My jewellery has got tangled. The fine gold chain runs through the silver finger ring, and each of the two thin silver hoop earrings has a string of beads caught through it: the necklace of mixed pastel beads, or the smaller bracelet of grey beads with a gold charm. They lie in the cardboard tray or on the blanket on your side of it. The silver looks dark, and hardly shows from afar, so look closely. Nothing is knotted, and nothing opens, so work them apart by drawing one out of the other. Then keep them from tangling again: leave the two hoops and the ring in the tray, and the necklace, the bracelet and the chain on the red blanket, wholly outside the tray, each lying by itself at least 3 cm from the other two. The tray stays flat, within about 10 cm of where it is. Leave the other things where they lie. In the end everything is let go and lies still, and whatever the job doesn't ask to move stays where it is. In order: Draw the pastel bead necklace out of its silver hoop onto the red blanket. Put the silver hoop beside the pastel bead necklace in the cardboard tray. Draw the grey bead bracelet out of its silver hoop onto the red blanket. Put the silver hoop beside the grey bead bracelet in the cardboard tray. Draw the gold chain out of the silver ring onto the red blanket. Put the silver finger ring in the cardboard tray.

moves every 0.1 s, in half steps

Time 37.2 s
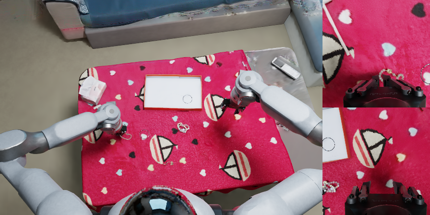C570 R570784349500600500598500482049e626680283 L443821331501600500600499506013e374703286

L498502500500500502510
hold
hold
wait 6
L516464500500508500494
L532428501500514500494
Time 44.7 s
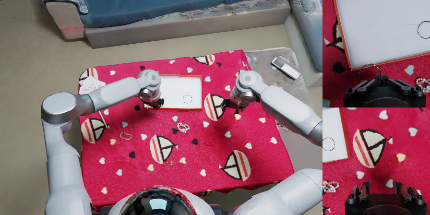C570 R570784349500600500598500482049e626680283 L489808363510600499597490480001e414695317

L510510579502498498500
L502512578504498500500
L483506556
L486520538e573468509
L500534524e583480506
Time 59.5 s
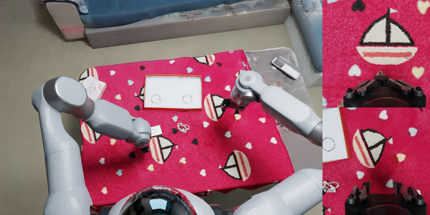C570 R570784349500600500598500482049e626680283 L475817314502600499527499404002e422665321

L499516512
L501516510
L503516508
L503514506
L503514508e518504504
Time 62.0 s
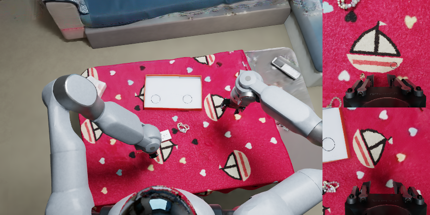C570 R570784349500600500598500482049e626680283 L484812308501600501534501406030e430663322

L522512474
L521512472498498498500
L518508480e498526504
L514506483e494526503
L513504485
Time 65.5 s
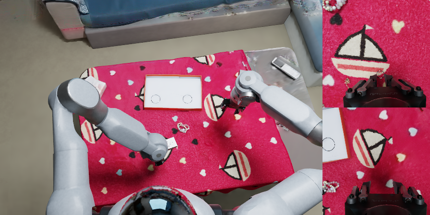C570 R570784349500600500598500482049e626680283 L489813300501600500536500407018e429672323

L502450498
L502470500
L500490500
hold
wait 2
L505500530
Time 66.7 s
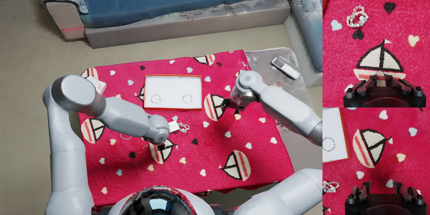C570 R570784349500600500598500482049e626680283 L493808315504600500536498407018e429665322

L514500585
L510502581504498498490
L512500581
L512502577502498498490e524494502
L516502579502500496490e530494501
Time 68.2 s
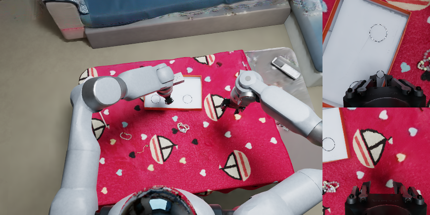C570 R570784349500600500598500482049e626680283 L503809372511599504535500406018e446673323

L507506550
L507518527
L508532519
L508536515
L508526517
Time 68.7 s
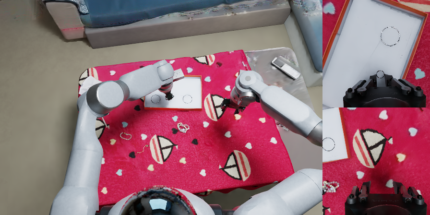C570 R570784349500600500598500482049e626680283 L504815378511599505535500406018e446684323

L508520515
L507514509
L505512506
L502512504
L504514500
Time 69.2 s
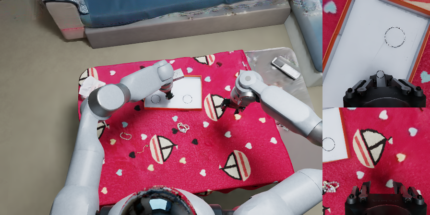C570 R570784349500600500598500482049e626680283 L504819381512599505535501406018e447690323

L504512500
L504512502
L504512502
L504508500498498500514
L504502500498498500511
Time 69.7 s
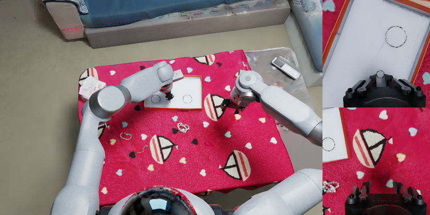C570 R570784349500600500598500482049e626680283 L504821381512599505535500407019e447694322

L504500500500500500509
L504502498
L504502498
L504500498
hold
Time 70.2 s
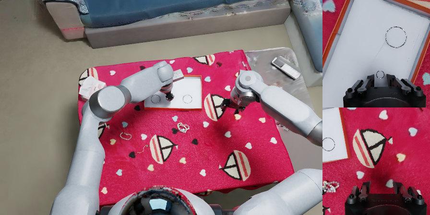C570 R570784349500600500598500482049e626680283 L505821381512599505536500407028e446692322

hold
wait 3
L498454500
L498406500
L474388501502502502508
L448404485500502502508
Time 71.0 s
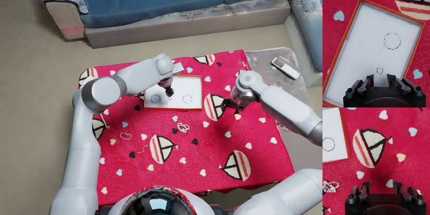C570 R570784349500600500598500482049e626680283 L502804380512599505536500407032e443676323

L423428471500502502513
L414438466500502500509
L408446459498500498513
L410444461498500500510
L410444463498502500506e440418466
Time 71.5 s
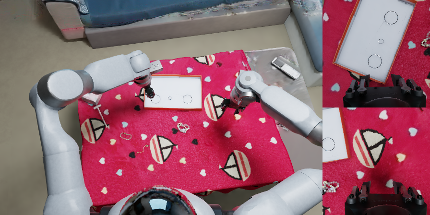C570 R570784349500600500598500482049e626680283 L480787373512599505536500407049e423656319

L412444464e448418461
L444468477
L483492490
L503502494
hold
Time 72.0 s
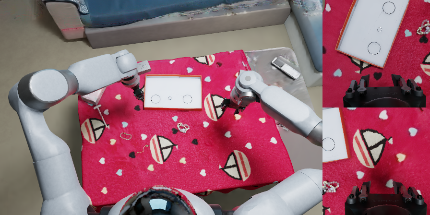C570 R570784349500600500598500482049e626680283 L471782369512599504536500407050e417647314

hold
hold
hold
hold
hold
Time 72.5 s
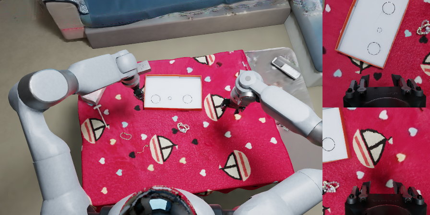C570 R570784349500600500598500482049e626680283 L471782369512599505535500406050e417647314

hold
hold
hold
hold
hold
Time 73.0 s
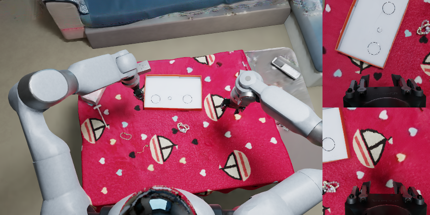C570 R570784349500600500598500482049e626680283 L471782369512599505535500406050e417647314

done
